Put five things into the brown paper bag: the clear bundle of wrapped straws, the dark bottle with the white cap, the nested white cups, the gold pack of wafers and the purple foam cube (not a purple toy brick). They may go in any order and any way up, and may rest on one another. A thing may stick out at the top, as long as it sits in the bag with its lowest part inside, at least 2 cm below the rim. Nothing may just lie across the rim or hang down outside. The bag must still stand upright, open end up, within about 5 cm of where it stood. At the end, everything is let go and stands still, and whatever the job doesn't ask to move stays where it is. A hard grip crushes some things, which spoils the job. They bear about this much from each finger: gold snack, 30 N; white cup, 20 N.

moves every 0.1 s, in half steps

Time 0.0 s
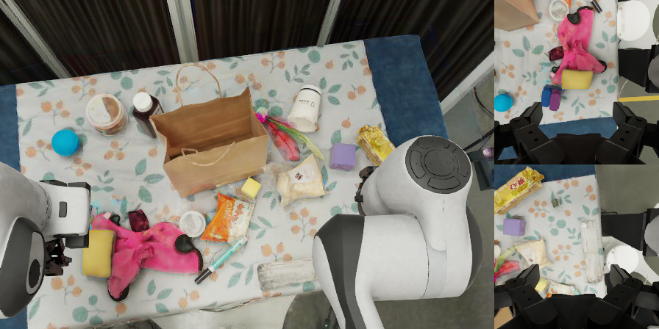C574 R548710284499600497503497400085e555624168 L422711278499600498506498400085e431624162

L502502512500490500475
L502502525500480498475
L505504547501464496479
L507506560501452496488
L509506572503444496500
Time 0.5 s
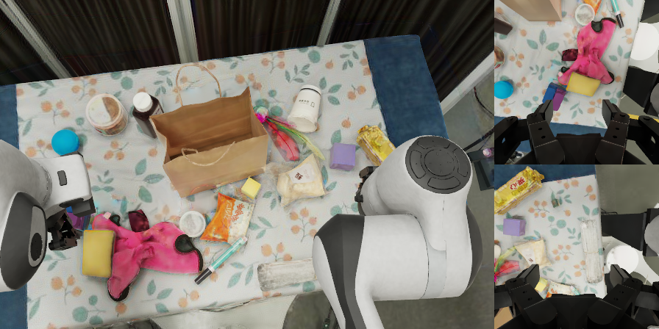C574 R548710284499600497503497400085e555624168 L423712287502600499536498407060e432620172

L512506577503438496500
L510506580503436496500
L510508580503436496500
L510508580503436496500
L508508578504436499500
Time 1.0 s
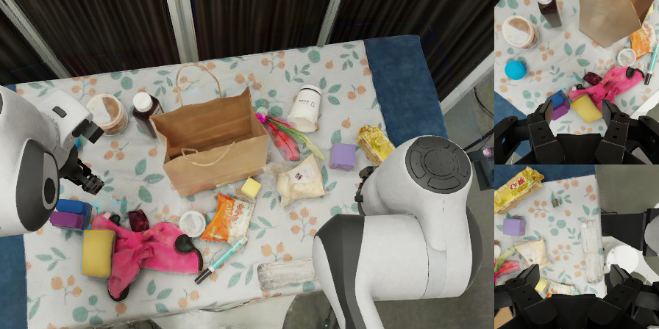C574 R548710284499600497503497400085e555624168 L426713307505600504582498443060e433616190

L512508577504438499500
L514510577504438499500
L514512575504436501500
L514514575504436501500
L521518570504436503500
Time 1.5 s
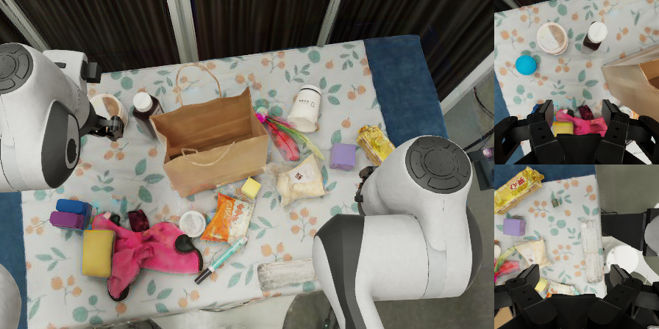C574 R548710284499600497503497400085e555624168 L430716326502600510600498499060e431617207

L524520569504436503500
L526522567506436503500
L530522566506436503500
L531526562503436505500
L535528562503438505500
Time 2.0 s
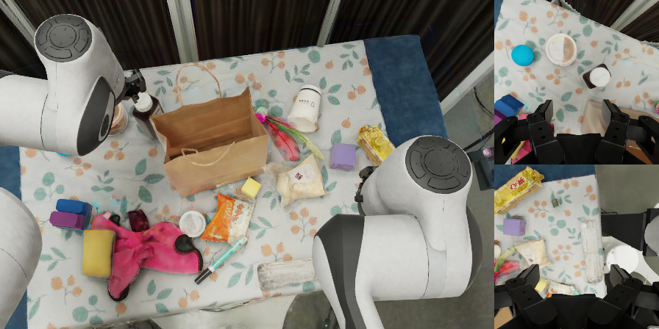C574 R548710284499600497503497400085e555624168 L437722342493599512583499556060e429620222

L536528556503442505500
L533526548501446504500
L525518534501460504500
L516512527501472504500
L504506513500488502500
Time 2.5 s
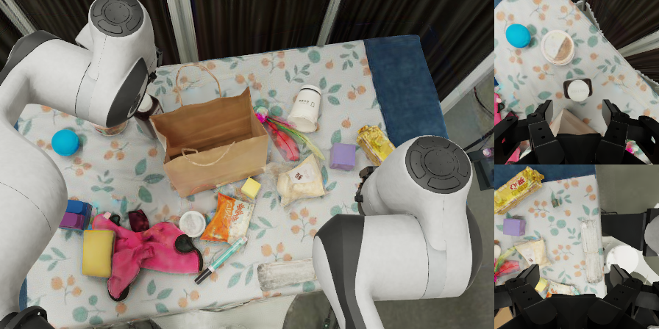C574 R548710284499600497503497400085e555624168 L444728352486599510557500582060e429626235

hold
hold
hold
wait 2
L498516502500496500500
L495532505
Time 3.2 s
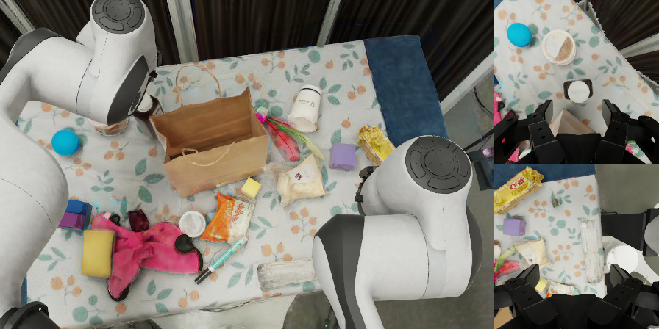C574 R548710284499600497503497400085e555624168 L444728352486599509556500583060e429626236

L492554511502492500500
L490566515502490502500
L491560509502494502500
L495548507
L497532506
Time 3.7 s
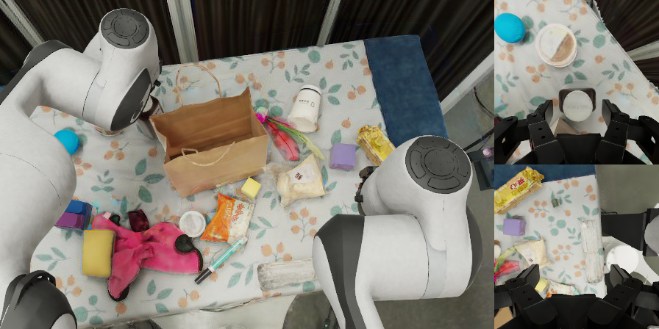C574 R548710284499600497503497400085e555624168 L442744354485599508552500586060e428631243

L495528503
L500518502
L500506502
L500496502
hold
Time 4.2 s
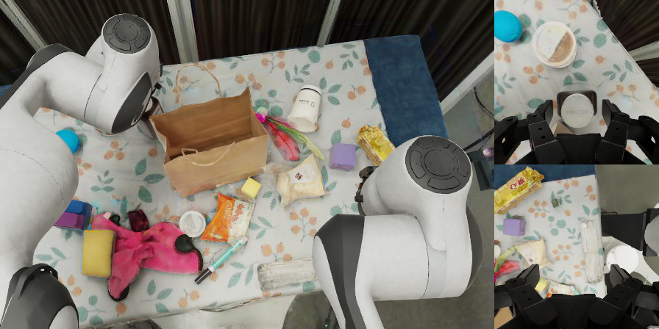C574 R548710284499600497503497400085e555624168 L442747354486599509552500586060e428632245

hold
hold
R506506503500492498483 L500498498500500500460
R513512506501484496483 L500498498500500500460
R524524514501474492487 L500500498500500500460
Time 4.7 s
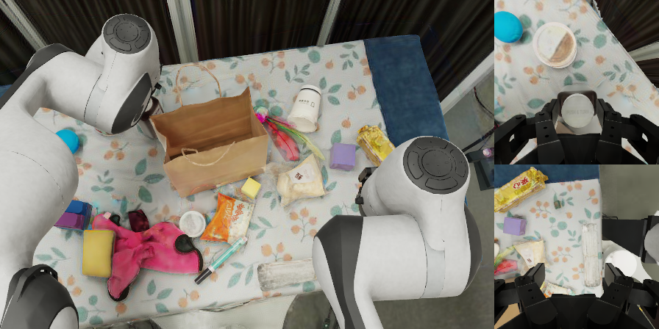C574 R550712285502600498512497401070e555624168 L442746354485598509552500586043e428632244

R529532519501466492500 L500500500500500500460
R535538524504458490500 L500500500500500500461
R537538524506454491500 L500500500500500500464
R539538522506454489500 L500500500500500500465
R539540522506454491500 L500502500500500500465
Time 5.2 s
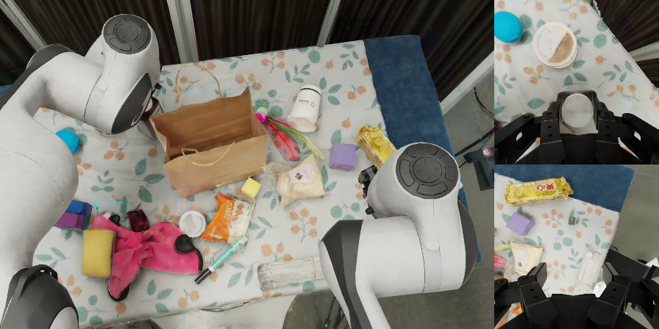C574 R559721290511599503549498413068e557622173 L442746354485598509552500586035e428631244

R539540524507454491500 L500482500
R539540524509456491500 L500464500
R537540522509456491500 L500430500
R537540522509454493500 L502410498498502500490
R541540525509454493500 L503388496496510501490
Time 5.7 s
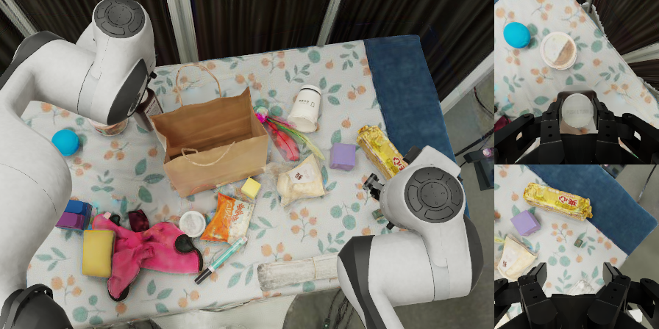C574 R567730295514598515578498438068e559620177 L441735354485598509552500585035e428628240

R541538525511454494500 L503378494494518501490
R539540522511454496500 L503368494493522503490
R539540522512454498500 L501366492493524503490
R539540522512454498500 L501366494493526503490
R537540524512454498500 L503366494493526503490
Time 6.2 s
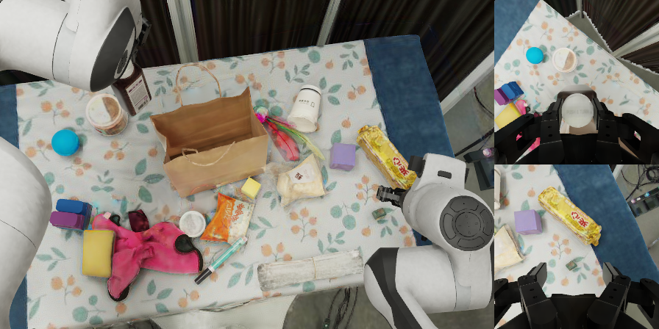C574 R578740301508595531598499480068e565618188 L442698352483598508570506571035e430623229

R535540524512454500500 L509368481493528505490
R537538524512454502500 L517374468493530507490
R537538524512454502500 L541414430493530507490
R537538524512454502500 L558452402495530507490
R537540524512452504500 L588496405495530507490
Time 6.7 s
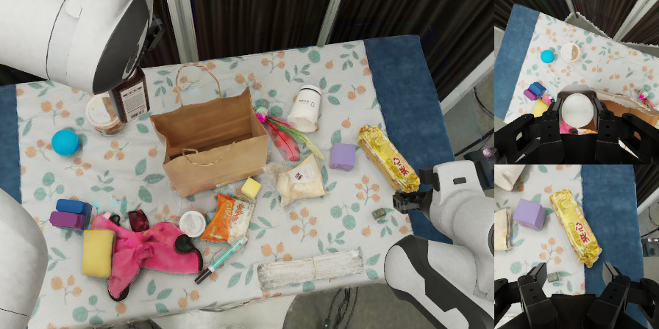C574 R586749306493591541598499520068e580621199 L452675337479597507586515549035e433619219

R539542524511450506500e626554508 L603506427497530506490
R539542524511450508500e637568493 L605512478497524506490
R541546521511450508500e632580486 L592514506499518506490
R532536515507464507500e597568487 L564508520499512504490
R522520514503478505500 L548504514498510502490
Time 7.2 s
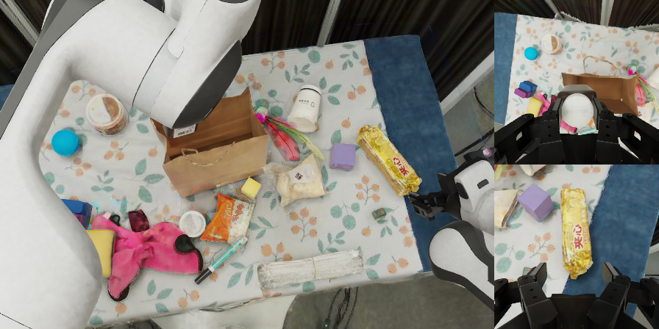C574 R594758311473586542585501553068e605635197 L475678332476597510593519532035e437619218

R507506507500490498500 L517498505
R501504504 L506496503
hold
R504500499
hold
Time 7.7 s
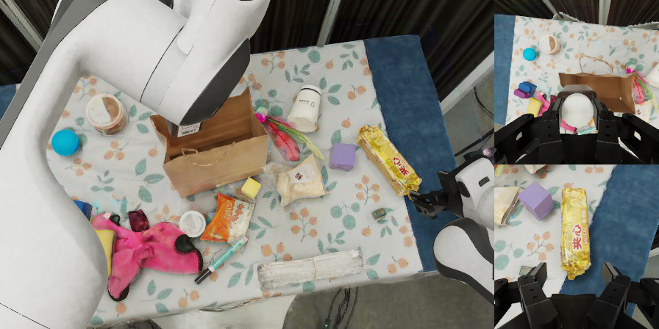C574 R594759312472587541583500556068e607636197 L476678333476597510593520531035e438620219

hold
hold
hold
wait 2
R497514504 L500516502
R495526507 L499530506
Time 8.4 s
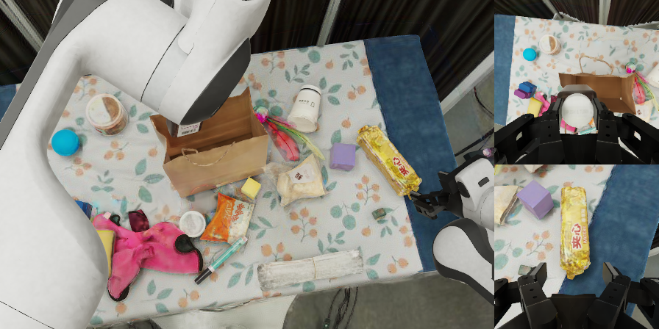C574 R594760312472587541583500556068e607637199 L476679333476597509593520531035e438620220

R488550514500496500500 L497560506
R487560518 L495576503
R489564519 L494592499
R491560519 L492594499
R494550513 L492596499
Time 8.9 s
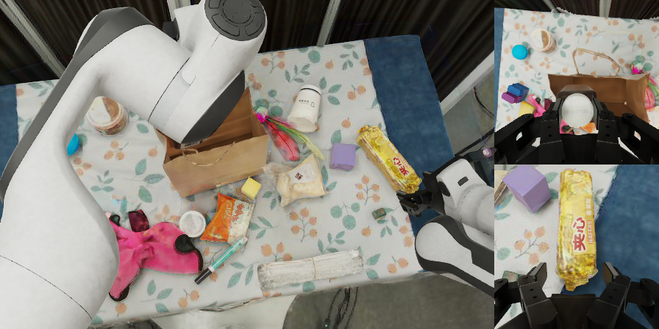C574 R591774315472587541582500557068e612642213 L475700333476597509593520530035e437620221

R494544511 L492596501
R497534508 L494596501
R497532508 L494596501
R497518506 L492596501
R497508504 L492596501
